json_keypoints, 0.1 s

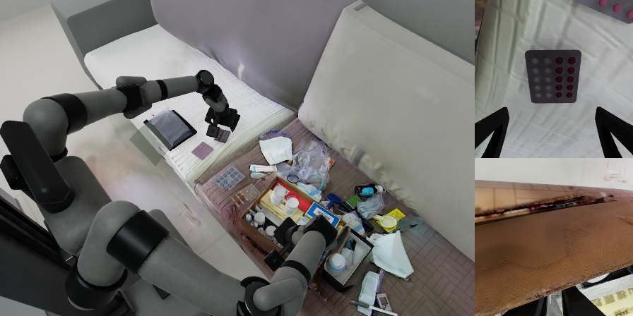R 394 -261 80, -2 32 -95, -11 94 32, 12. L 552 232 39, 8 4 -100, -51 86 0, 77. Camera 69 -431 1042, 36 43 -83, 77 -64 0
{"right": {"points": [396.5, -299.4, 193.4, 395.8, -275.5, 74.7, 392.3, -245.6, 85.0]}, "left": {"points": [542.7, 226.8, 158.4, 527.2, 274.1, 38.8, 576.7, 190.1, 38.9]}}

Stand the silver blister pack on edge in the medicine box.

{"right": {"points": [394.4, -303.6, 197.2, 393.1, -281.6, 78.1, 389.6, -250.7, 88.3]}, "left": {"points": [541.2, 226.4, 143.3, 525.1, 273.7, 23.7, 575.2, 189.5, 23.8]}}
